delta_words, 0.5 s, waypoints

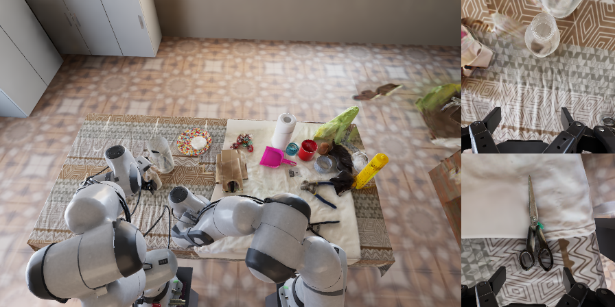R -179 1184 373, 0 100 1, -31 1 -95, 84. L -397 1082 479, 0 100 0, 100 0 8, 88. Camera 1229, 1 84 54, 100 -1 0

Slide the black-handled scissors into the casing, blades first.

R right 1 down 6 cw 1 close 1 L right 0 close 1
